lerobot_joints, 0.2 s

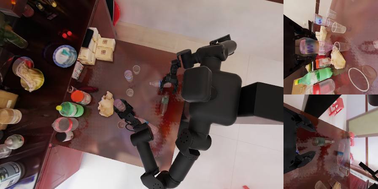R joints 40 -37 10 -133 19 10 62, 135 -65 78, -3 73 -68, 100 3 -1, 84. L joints -31 65 -51 -128 -108 -28 -26, 474 120 202, 72 -45 -53, 53 85 0, 56. Camera 275 207 1349, 4 -16 -99, -97 -24 0
{"right_j1.pos": 39.7, "right_j2.pos": -36.5, "right_j3.pos": 9.9, "right_j4.pos": -133.2, "right_j5.pos": 19.3, "right_j6.pos": 10.4, "right_j7.pos": 62.0, "right_grip.pos": 82, "left_j1.pos": -31.2, "left_j2.pos": 64.7, "left_j3.pos": -50.8, "left_j4.pos": -127.9, "left_j5.pos": -107.9, "left_j6.pos": -28.0, "left_j7.pos": -25.7, "left_grip.pos": 54}

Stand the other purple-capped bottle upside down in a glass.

{"right_j1.pos": 39.2, "right_j2.pos": -36.2, "right_j3.pos": 10.7, "right_j4.pos": -132.8, "right_j5.pos": 19.8, "right_j6.pos": 10.5, "right_j7.pos": 61.7, "right_grip.pos": 82, "left_j1.pos": -30.9, "left_j2.pos": 65.1, "left_j3.pos": -50.9, "left_j4.pos": -128.1, "left_j5.pos": -108.0, "left_j6.pos": -27.7, "left_j7.pos": -25.7, "left_grip.pos": 14}
